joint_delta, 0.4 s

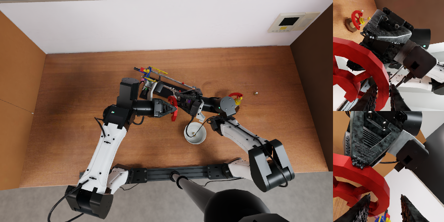R joints 18 84 35 66 -60 -32, 286 3 314, 18 97 14, 65 -23 72, 33. L joints -17 74 66 -40 64 -29, 240 18 326, 3 -95 -32, -29 -31 90, 12. Camera 29 56 949, 31 -2 -95, -5 -100 0

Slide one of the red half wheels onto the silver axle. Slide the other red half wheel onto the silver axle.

R500505501506495503467 L499501500500500501488
